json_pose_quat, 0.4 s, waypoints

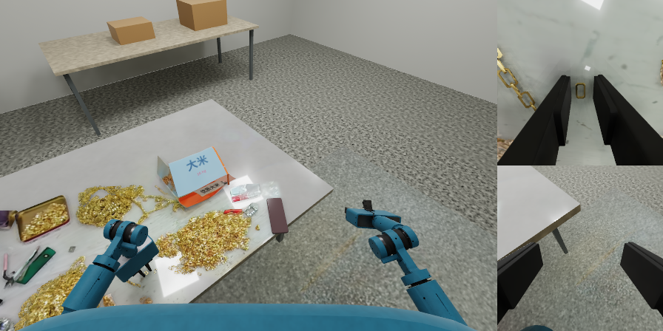R 582 -421 146, 73 -2 -68, -5 -100 -3, 72. L 404 381 15, 0 0 -100, 77 -63 0, 19. Base. Camera 60 1 914, 71 0 -71, 0 -100 1
{"right": {"position": [0.582, -0.421, 0.146], "rotation": [0.003, -0.917, 0.029, -0.397], "gripper": 0.072}, "left": {"position": [0.404, 0.381, 0.015], "rotation": [0.000, 0.904, 0.428, -0.001], "gripper": 0.019}, "base": [0.000, 0.000, 0.000]}

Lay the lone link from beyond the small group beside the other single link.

{"right": {"position": [0.582, -0.421, 0.145]}, "left": {"position": [0.400, 0.386, 0.049], "rotation": [-0.001, 0.903, 0.429, -0.002], "gripper": 0.028}}
